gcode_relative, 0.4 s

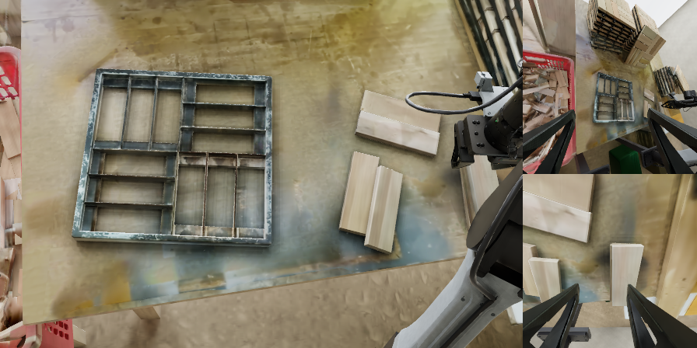R 342 -420 83, -4 2 -100, -4 -100 -2, 65. L 279 309 353, 70 -35 -62, 1 -87 50, 98. Camera -2 4 852, 38 -9 -92, -3 -100 8

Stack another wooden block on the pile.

T1 G91 G1 X-19.6 Y48.9 Z0.6 A-0.3 B0.1 C-2.8 S65.6
